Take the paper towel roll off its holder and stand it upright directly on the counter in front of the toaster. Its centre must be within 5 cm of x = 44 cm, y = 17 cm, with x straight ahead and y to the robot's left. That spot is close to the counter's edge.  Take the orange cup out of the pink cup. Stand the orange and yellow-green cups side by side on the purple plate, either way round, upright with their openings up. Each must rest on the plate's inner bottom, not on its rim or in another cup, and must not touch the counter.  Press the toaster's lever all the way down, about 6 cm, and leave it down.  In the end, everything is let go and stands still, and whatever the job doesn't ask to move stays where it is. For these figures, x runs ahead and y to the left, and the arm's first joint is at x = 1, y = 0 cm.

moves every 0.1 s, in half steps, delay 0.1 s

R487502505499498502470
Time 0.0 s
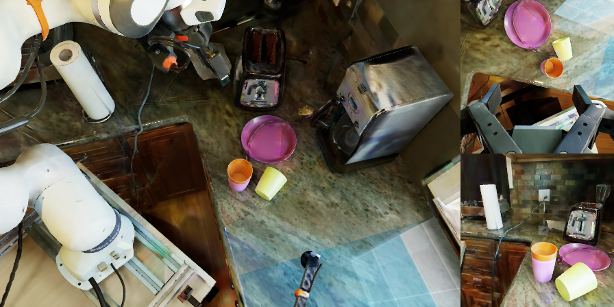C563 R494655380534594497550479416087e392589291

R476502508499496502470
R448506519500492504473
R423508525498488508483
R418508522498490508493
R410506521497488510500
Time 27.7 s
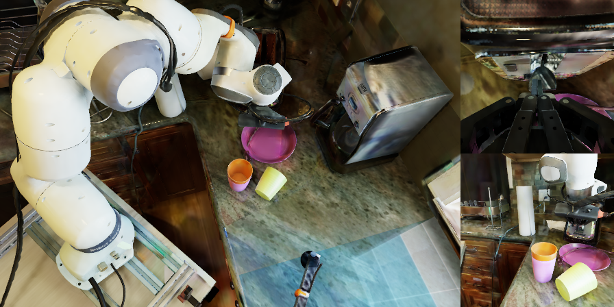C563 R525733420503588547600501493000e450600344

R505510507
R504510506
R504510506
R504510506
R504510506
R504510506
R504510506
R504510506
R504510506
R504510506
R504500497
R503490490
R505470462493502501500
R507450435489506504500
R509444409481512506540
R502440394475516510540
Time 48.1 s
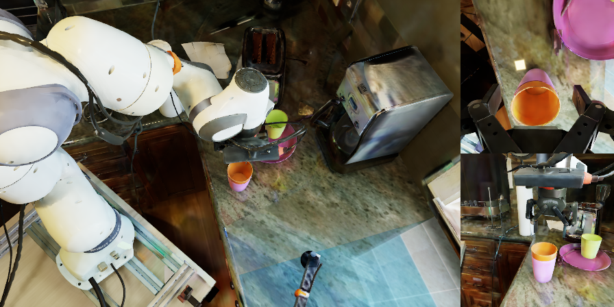C563 R509724364498600502599502510087e430585316

R497510496
R498508499
R501506498
R501504498
R502504501
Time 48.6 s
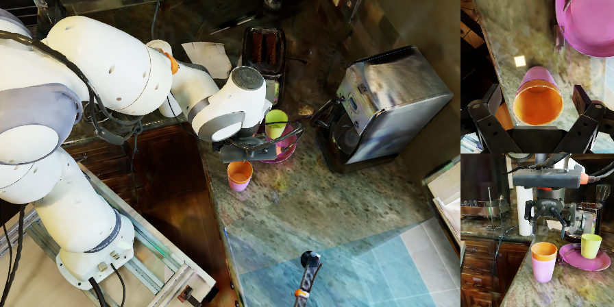C563 R508725363499600499599501510087e430585317

R502504501
R500504500
hold
hold
hold
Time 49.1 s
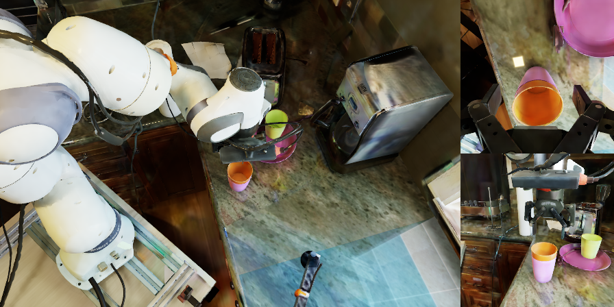C563 R508725363500600500600500510087e430585317

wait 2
R500506500
R501510498
R501526489
R502538483
R502540472
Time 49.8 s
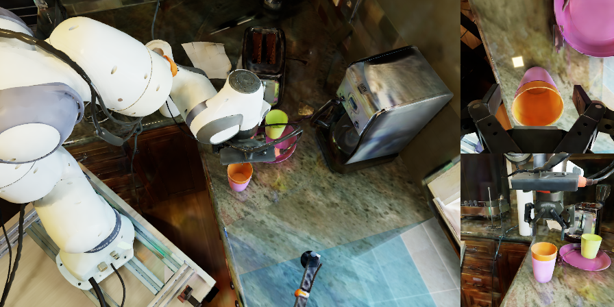C563 R508727363500600500600500509087e431585317

R505536467
R507526468
R507516468
R507508472
R503502475
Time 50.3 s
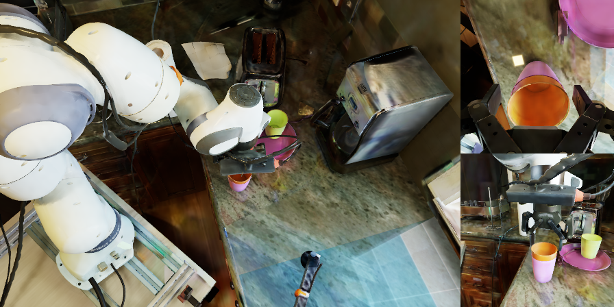C563 R509733358500600499600500508087e434586319

R502500477
R503500479
R502498481
R502498481
R501496485
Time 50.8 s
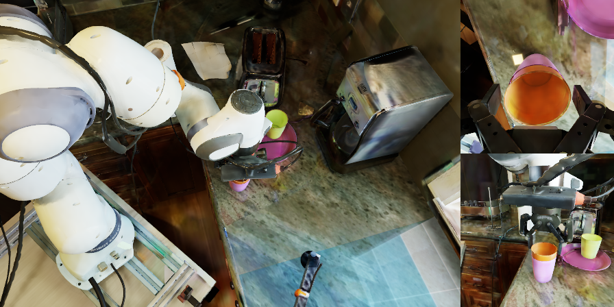C563 R509733354500600499600500508087e434586318

R501496489
R500496491
R499494493
R499494493
R501494494
R500494496
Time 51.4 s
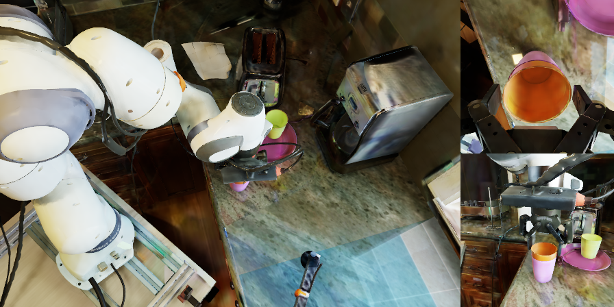C563 R510734353500600499600500509087e434586318

R498494499
R496496503502498501460
R496498505502500501460
R496498505502500501460
R496500505502500501460
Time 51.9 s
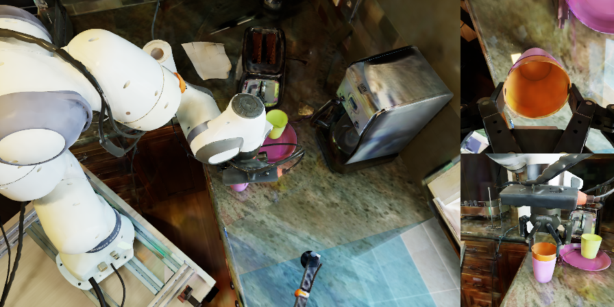C563 R510733352500600500599500510075e434586317

R498500504502500501460
R498500504500500500460
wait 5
R501496498
R501490498
R501472498
R499456497
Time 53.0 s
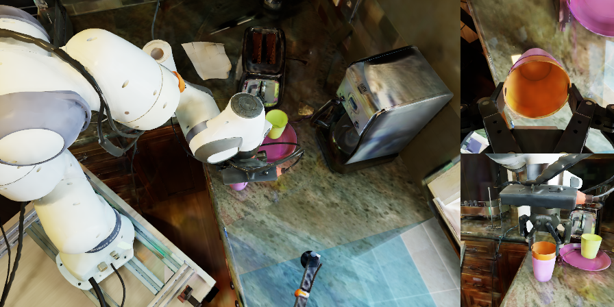C563 R510732353500600500599499511075e432586317

R497428496
R495406493
R495390491
R496380489
R503384495497504501490
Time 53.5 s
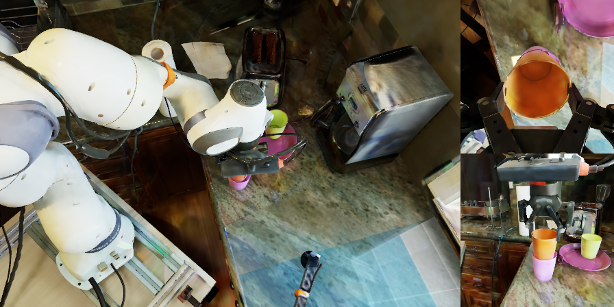C563 R509720354500600502599499511075e424584311

R507392499496506500490
R526418519495510502490
R543440541493514501490
R538468536492512503490
R546492551492514503490
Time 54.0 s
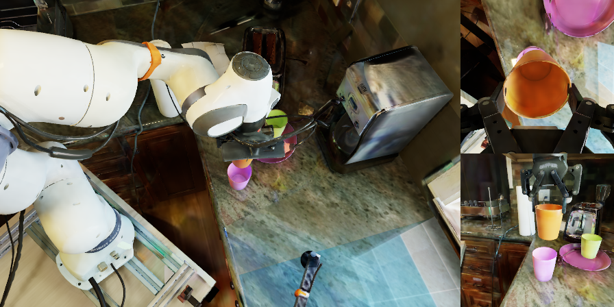C563 R512703357502600504600498507075e416584305

R553510559493518505490
R563516571493520505490
R570524581495522506490
R572530586495522506490
R571534583495522506490
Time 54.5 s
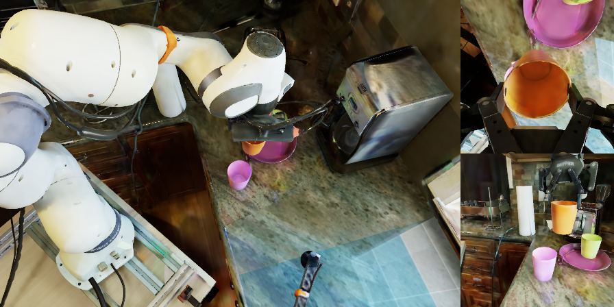C563 R520702367503600502600497497075e424584312

R568548580496520505490
R565562576497518505490
R552556558497514505490
R543572545498512504490
R534584534499510502490
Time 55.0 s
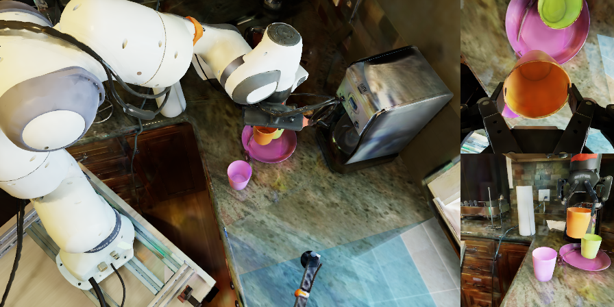C563 R528709378501600501599499487075e437587323

R524594527499506502490
R518600522
R515578519
R513570515
R511562514
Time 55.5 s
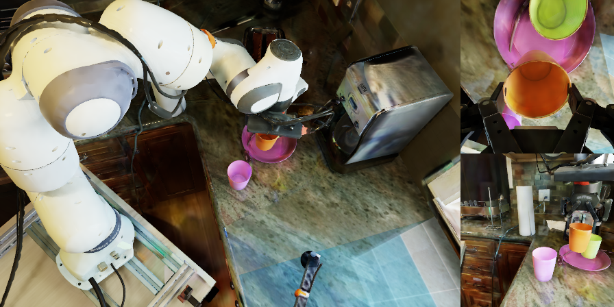C563 R530723381501600500599499485075e445591329

R511552514
R510550512
R508548511
R508544511
R506536510
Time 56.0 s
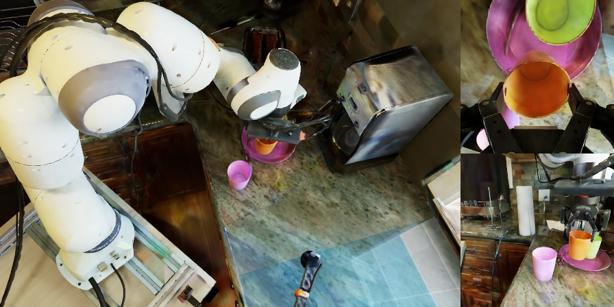C563 R531730381501600500599499485075e448594332

R506534510
R506532510
R506534510
R507532508
R505532507
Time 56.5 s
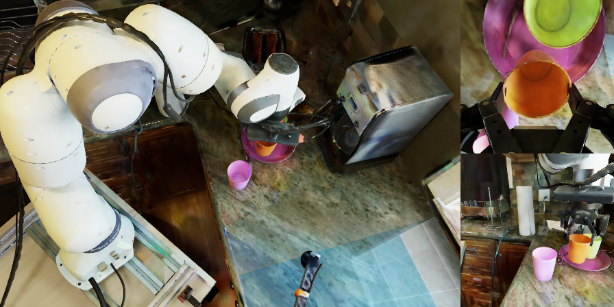C563 R531733381501600500599499485075e450595333

R505530507
R505526507
R505522507
R505518509
R505516509
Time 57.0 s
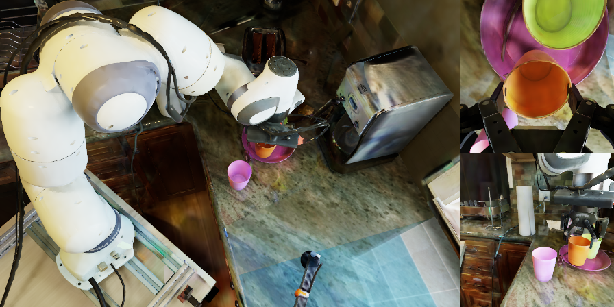C563 R531735381501600500599499484075e451596334

R505514507
R506510505
R507506503
R504504502
hold
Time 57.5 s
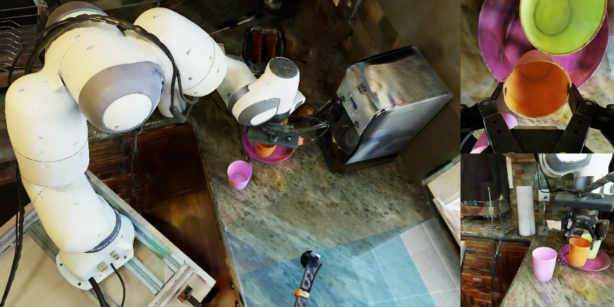C563 R532737382500600500599500484075e453597335

R498504499
R496504498
R496504498
R496504498
R496504498
R496504498
R496504498
R496504498
R496504498500500500514
R496504498500500500512
R496504498500500500512
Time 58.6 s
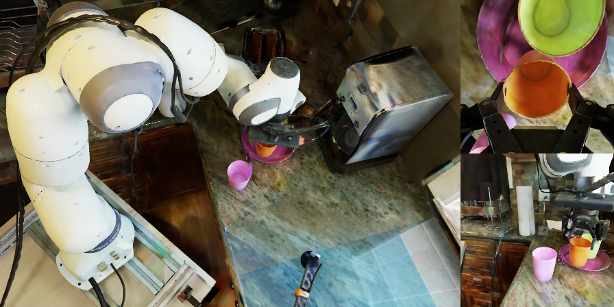C563 R532737382500600500599500484078e453597335

R498500499500502500507
R504476502
R507456503
R499420506
R488388507
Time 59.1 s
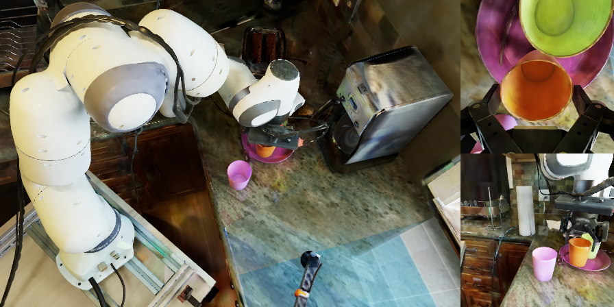C563 R532738382500600500599500484087e453597335

R457364515
R432350520
R402356528
R380368528
R375384524495502497500
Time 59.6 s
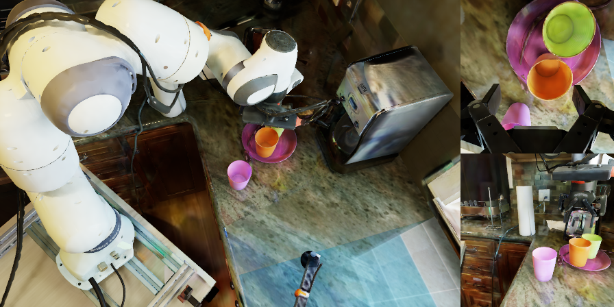C563 R525718389499600503599501485087e442590329

R379396517495502497500
R405418503495502497500
R430438493493504497500
R460460483493504497500
R477476478493504497500
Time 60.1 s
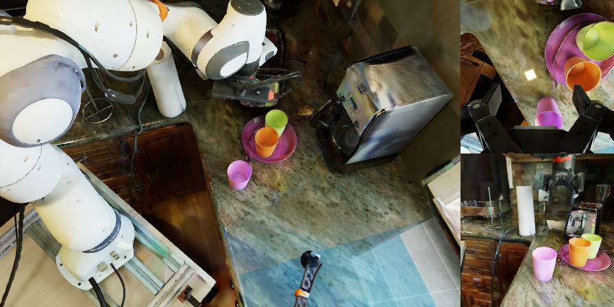C563 R507703396499600503599501486087e429585321

R489484477495504497500
R491486478495504497500
R493486479495504497500
R494484479495504497500
R495484482495502497500
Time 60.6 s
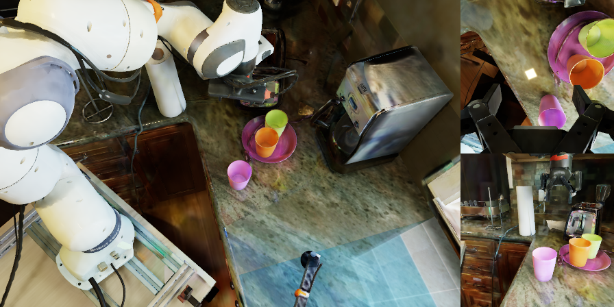C563 R506703395500600502599501485087e427585320

R495488487
R497492492
hold
hold
R501504503
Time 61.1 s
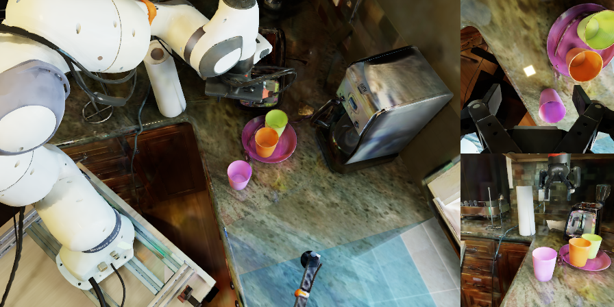C563 R505700393501600500599499484087e425584318

R501504503
R503504504
R503502504
R503502504
R503502504
R503502504
R504502502
R504502502
R503502504
R503500504
R505500504
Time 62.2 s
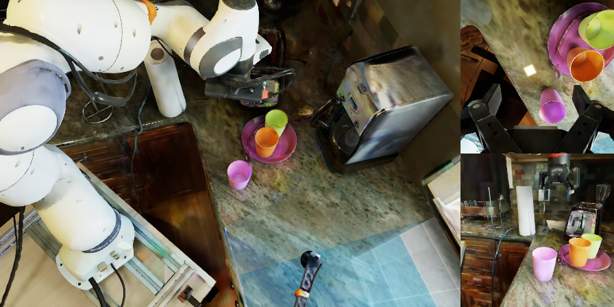C563 R505701393500600500599500484087e425584318

R505498504
R503498504
hold
hold
hold
hold
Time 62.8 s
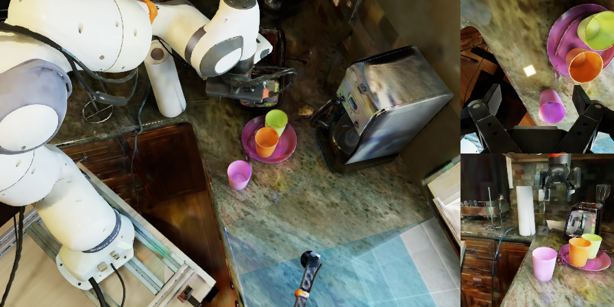C563 R505701393501600500599499484087e425585318

done
